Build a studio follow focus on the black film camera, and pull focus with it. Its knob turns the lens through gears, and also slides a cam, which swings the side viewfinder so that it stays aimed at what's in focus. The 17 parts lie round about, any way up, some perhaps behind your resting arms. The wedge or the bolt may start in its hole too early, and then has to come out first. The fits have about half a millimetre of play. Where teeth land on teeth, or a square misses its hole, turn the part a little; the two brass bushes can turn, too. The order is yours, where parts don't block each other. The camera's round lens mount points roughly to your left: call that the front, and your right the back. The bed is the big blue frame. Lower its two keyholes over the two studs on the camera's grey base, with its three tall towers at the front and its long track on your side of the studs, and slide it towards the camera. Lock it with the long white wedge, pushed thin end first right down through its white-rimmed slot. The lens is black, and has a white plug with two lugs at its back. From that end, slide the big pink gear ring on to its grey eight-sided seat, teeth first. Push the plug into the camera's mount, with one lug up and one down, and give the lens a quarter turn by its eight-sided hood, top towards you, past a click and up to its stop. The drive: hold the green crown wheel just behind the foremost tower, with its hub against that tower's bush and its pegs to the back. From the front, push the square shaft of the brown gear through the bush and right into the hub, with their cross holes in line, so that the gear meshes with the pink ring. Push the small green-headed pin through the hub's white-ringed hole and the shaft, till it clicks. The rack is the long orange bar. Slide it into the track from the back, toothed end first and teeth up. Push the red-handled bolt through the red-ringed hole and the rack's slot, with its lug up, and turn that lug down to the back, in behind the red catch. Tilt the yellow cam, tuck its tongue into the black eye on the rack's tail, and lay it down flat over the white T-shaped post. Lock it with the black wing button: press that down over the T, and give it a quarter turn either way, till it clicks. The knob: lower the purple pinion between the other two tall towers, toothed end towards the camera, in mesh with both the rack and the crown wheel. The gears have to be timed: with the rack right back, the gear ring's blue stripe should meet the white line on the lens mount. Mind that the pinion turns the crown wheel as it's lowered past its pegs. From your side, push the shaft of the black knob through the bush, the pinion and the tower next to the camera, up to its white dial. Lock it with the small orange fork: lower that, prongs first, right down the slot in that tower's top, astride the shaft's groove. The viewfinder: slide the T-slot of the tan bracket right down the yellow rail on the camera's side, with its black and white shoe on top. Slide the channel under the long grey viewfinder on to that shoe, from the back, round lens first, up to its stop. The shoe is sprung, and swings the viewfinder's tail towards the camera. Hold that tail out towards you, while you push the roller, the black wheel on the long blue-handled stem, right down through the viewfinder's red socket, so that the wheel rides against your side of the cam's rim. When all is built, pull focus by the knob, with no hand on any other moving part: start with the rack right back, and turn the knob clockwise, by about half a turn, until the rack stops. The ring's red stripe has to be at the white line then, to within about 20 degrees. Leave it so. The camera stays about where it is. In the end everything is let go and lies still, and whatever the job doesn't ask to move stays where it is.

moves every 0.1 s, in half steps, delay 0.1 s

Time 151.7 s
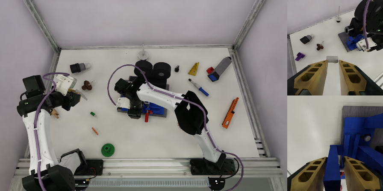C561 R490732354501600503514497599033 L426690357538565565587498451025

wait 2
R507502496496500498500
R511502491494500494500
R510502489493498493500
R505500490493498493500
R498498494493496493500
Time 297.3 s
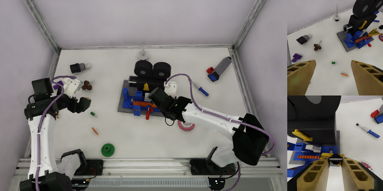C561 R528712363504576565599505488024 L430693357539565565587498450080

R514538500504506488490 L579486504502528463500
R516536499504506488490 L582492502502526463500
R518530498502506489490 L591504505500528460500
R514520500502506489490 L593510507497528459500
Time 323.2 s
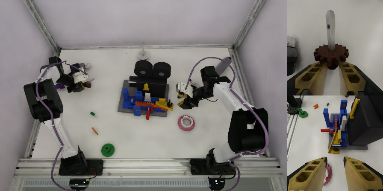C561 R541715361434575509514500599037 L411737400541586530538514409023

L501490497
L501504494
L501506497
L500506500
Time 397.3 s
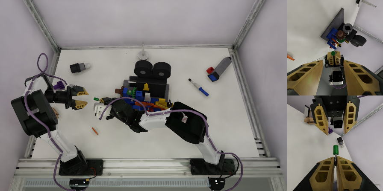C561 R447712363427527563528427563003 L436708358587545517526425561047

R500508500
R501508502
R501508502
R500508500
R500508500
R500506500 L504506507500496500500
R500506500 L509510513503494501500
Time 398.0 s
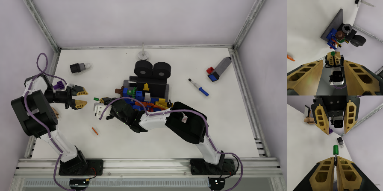C561 R447712363427527563528427563003 L436708358587545518527424560047

R500508500 L520514513500494500500
R501506502 L530514509
R501506502 L528506506
R500506500 L529506505
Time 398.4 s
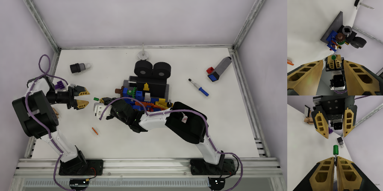C561 R447712363427527563528427563003 L438710359587546520526424559047

R500506500 L525506505
R501506502 L527506501
R501506502 L525504503496500498500
R500506500 L525504503
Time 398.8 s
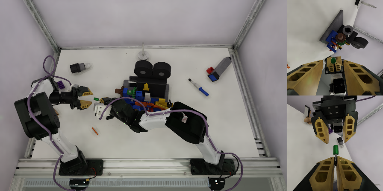C561 R447712363427527563528427563003 L441712360587546521526424559047

R500506500 L523504502
R500506500 L522504497
R500506500 L518500495496500498500
R500506500 L517498496
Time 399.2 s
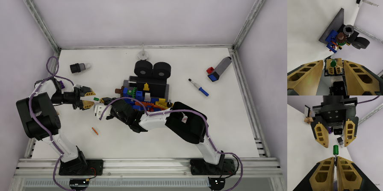C561 R447712363427527563528427563004 L443713360587546520526424559047

R500506500 L512498497
R500506500 L511498498
R500504500 L509498496
R500506500 L509498496
R500504500 L509498496
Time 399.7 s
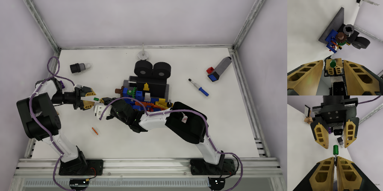C561 R447712363427527563527427563004 L444713360587545520526424559047

L508496497
L504496499
hold
hold
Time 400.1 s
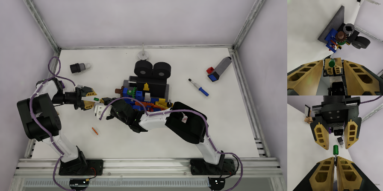C561 R447712363427527563527427563004 L445712359587545519526424560047

hold
L503502501
L506504501
L504504502
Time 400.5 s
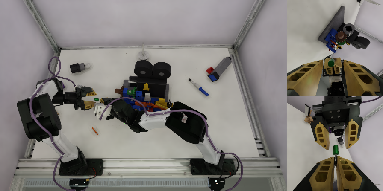C561 R447712363427528563527427563004 L445713359587545519526425561047

hold
hold
hold
L499500503500500500460
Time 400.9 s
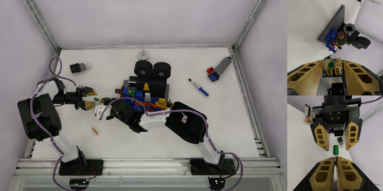C561 R447712363427528563527427563004 L446713360587545519526425560047

L498500501500500500460
L498500501500500500474
L501498502500500500489
L501498502500500500489
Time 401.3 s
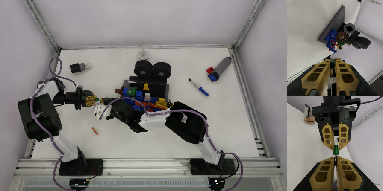C561 R447712363428527563527427563004 L446713360587545519526425561012

L501498502500500500489
L501500502
L499498503
L500498500
L501498502
R500500500500500500514 L500500500
R500500500500498500514 L498500501
R500500500500500500511 L498500501
L498500501
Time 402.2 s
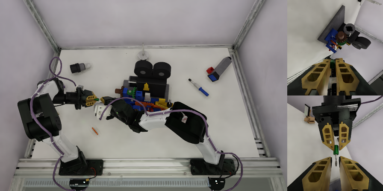C561 R447712363428528563527427563016 L446713360587545519526425561012

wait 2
R505496497
R510494493
R523490485
R535482477
R541468471
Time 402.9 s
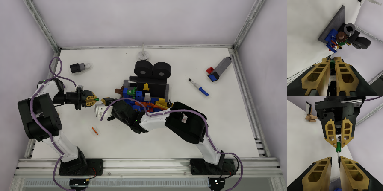C561 R449715362428529563526427564016 L446713359587546519526425561012

R540462469
R531454470503500508500 L499496503
R520442473505500511500
R514434474506500513500
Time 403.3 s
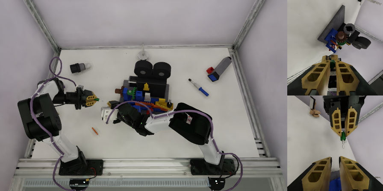C561 R455718359430534563523428565016 L446713360587545519526425561012

R511432476507498515500
R513436480506500513500
R514438481506500513500
R513438480506500513500
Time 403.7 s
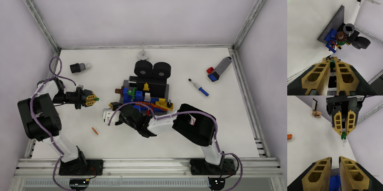C561 R457717357429534562523428565016 L446713360587545519526425560012

R509438480506500513500
R505440485507500515500
R502442489507500515500
R502444492506500513500
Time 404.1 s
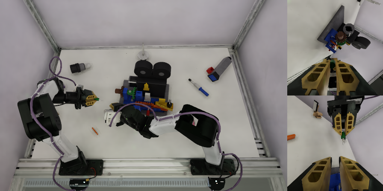C561 R459716355429534562522428566016 L446713360587545519526425560012

R502442492507500515500
R499440491507500515500
R499446491506500513500
R497460495505502511500
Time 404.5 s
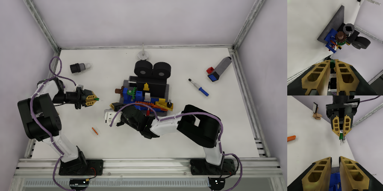C561 R459713355428532562524428565016 L446713360587545519526424560012

R500482500503502505500
hold
R501506502
R501506502
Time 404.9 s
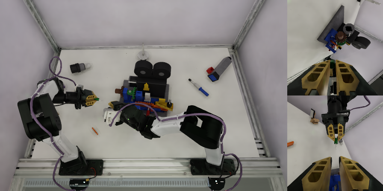C561 R459708354427527563527427563016 L446713360587545519526424560012

R501506502
R501506502
R500506500
R500506500
R500506500
R500504500
R500504500
R527510501488506500500 L504502499509508506490
R552514502478512500500 L509500499517516511490
R579508504474516500500 L513498501522522512490
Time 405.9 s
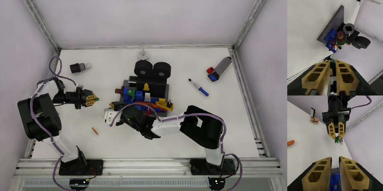C561 R460710354428529563527429565016 L446712360587545519527424559012

R590488506473518503500 L520498501523524514490
R598484511473520503500 L520500501521524515490
R574494511478516500500 L516504499515518512490
R574506507476514496500 L514502500515520512490
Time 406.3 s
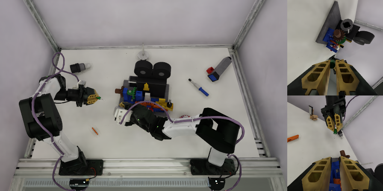C561 R473707353431534564534437570016 L448711361587547515536419546012

R579514504475514495500 L516502502518520512490
R597514502472516494500 L518500502520524513490
R573508503476512496500 L514504500514518510490
R572508501475512497500 L514504500514520510490
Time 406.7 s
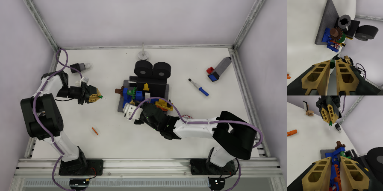C561 R485706354437539567540443572016 L450710362586550512544417534012

R579514496473512496500 L516504499517520511490
R594518491468512495500 L520502501519524511490
R571514492473508496500 L516504499514518510490
R567512490472506497500 L516502502517520511490
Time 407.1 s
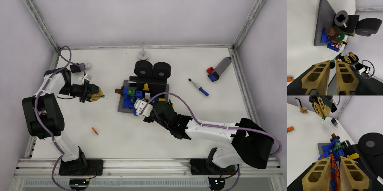C561 R497704355441543568547450572016 L452709362585552509549416522012

R572520486469506496500 L516504502517520511490
R590518484466508496500 L521502503520524513490
R566518484473504496500 L514506500515518509490
R563516480472504497500 L514506500515520509490
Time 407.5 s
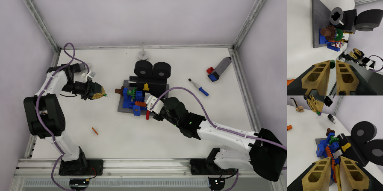C561 R509701355445548568553457573016 L455708363584554506554416509012

R570522479466504496500 L516504502517520511490
R587516479465506497500 L521500503521524510490
R591506479465506501500 L524498501524526511490
R586504475463504502500 L522500500524528511490
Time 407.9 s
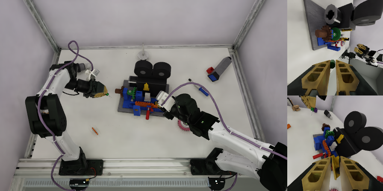C561 R521699355448553567559465573016 L457707364582557503557418495012

R579502475463502502500 L520500501524526511490
R576492474466502506500 L523500502524526511490
R572478475469502508500 L522500500524526511490
R570472476472500509500 L523500502524526511490
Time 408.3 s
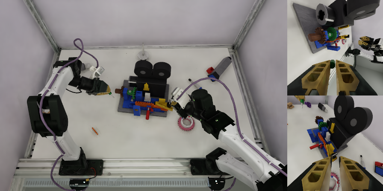C561 R537699355453560565567476571016 L460706364581559500558421478012

R567472475474498507500 L523498502524528511490
R567474475474498507500 L523500502524528511490
R564476473474496507500 L522502500523528509490
R562476474474498507500 L520504501524526511490
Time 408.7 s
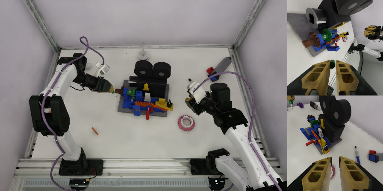C561 R552695356458565564575485565016 L464704365578562497556427460012

R561480477474498507500 L517506504524526511490
R561484480475500509500 L516508506525526512490
R538490478478496510500 L512510507518520510490
R531484489487504506506 L507514507517518511490
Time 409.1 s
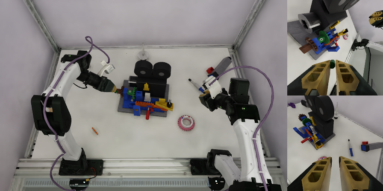C561 R567691357463569562581491558016 L467703366576565495552435445012

R534478504494512502506 L505516508517518511490
R545472518500520500500 L507516510517518511490
R554474524501526497500 L507514510517518511490
R549478523501526497500 L505514508515516509490
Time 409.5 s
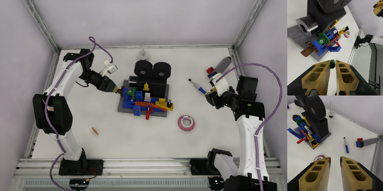C561 R573689358469570564585491552021 L467704367573568493549441436012

R520484516504518495521 L505514508515516509490
R497488509507510496521 L507514510513516508490
R485492503508506495511 L507514510513514508490
R479496497507504496500 L507514510510512508490
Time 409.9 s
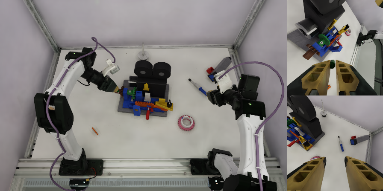C561 R577687361477570568589486544041 L468704368571570493546446429012

R482502495505504497500 L504514507510510508490
R486504497503504498500 L504512509509510506490
R486506497503504498500 L504512509509510506490
R485504495503504498500 L504512509509510506490
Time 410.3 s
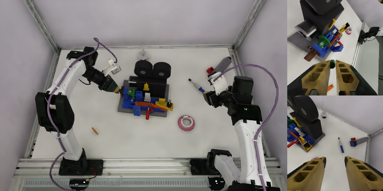C561 R573688360480568571589482543041 L469704369569572492543450425012

R486502497 L504512507507508507490
R494500499 L503512505506506506490
L503512505503504505490
L502512506
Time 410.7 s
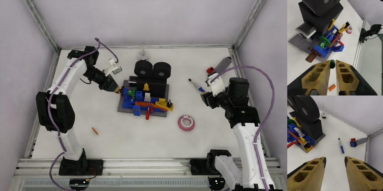C561 R572688360481567572589480542041 L469704369569572492541452422012

L502512506
R498502497 L502510506
R496502498 L501504504
R496502498 L501502504
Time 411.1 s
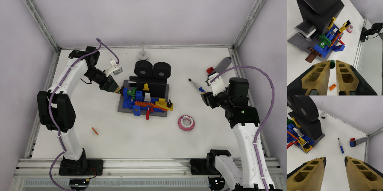C561 R572688360482567572589480541041 L469706369567574491541453422012

R496500498 L501500504
L501498504
L501498504
L502498503
L502500503
L502500503
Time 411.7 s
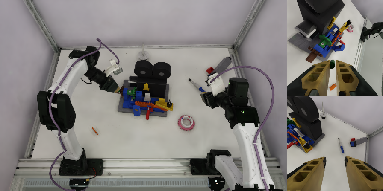C561 R572688360482567572589480541041 L469706369567574491542453422012

hold
hold
hold
R472508494507500493521 L506502506509510503490
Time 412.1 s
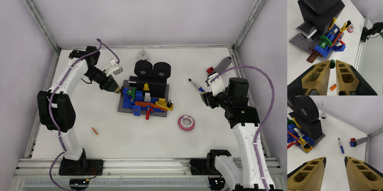C561 R572688360482567572589480541041 L469706370567574492541454421012

R443516489515500486521 L513504508519522507490
R454512492513502487512 L511504510519520507490
R467504505519512485518 L510506512522526507490
R472498516527520483518 L507510515524530511490
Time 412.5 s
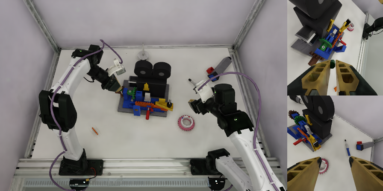C561 R560691356478566572584475548066 L471706371565576492535461415012

R446504509531516482509 L512510518528536513490
R442500509534518483500 L513510513528538513490
R474486519531524489500 L506508506521528510490
R475484524532526491500 L502508503519526511490
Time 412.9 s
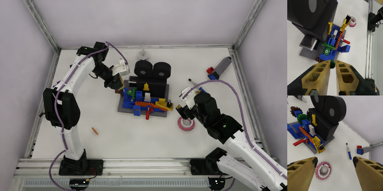C561 R548695353481560578579463549079 L474706375560580493522475406012

R464490521531524489500 L502508506518526512490
R448500512530518488500 L507508510519526511490
R449504509527516487500 L507508507517526511490
R456506509527518487500 L504510502514524510490
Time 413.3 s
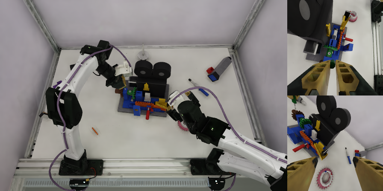C561 R538696353486552584577452543079 L476706378556583494510487401012

R455500508526516488500 L503508505514522510490
R449504507526514488500 L502508503511522510490
R447508503525514486500 L503508505511520510490
R446506502525512484500 L506508506510518508490
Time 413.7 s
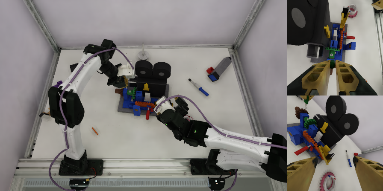C561 R527700351490546588571441539079 L478706380553585495499496400012

R444504503525512484500 L508508505510516508490
R442498502526510485500 L509506506512516507490
R433492503528510484500 L507514507509512506490
R426494500529508481500 L504522509508508505490
